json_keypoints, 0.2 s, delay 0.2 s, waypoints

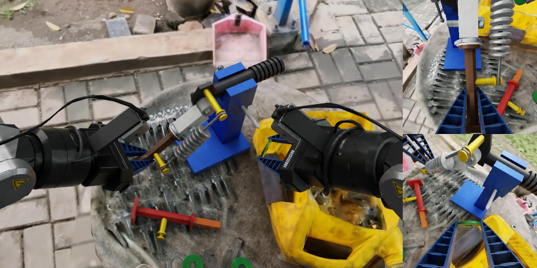R 466 -155 163, 44 54 -71, 87 -46 19, 37. L 464 60 107, 40 -66 -63, -85 -53 1, 16. Camera 94 1 849, 50 -5 -87, 3 -100 7
{"right": {"points": [412.7, -219.7, 249.1, 441.1, -141.6, 157.9, 490.5, -167.6, 168.9]}, "left": {"points": [415.5, 138.7, 183.5, 448.7, 50.2, 107.4, 479.2, 69.0, 107.2]}}

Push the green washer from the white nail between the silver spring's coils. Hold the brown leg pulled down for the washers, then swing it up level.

{"right": {"points": [392.3, -215.3, 229.6, 423.8, -141.8, 137.3, 458.6, -135.4, 165.3]}, "left": {"points": [418.5, 131.6, 132.1, 465.8, 33.9, 79.9, 482.8, 44.4, 79.4]}}
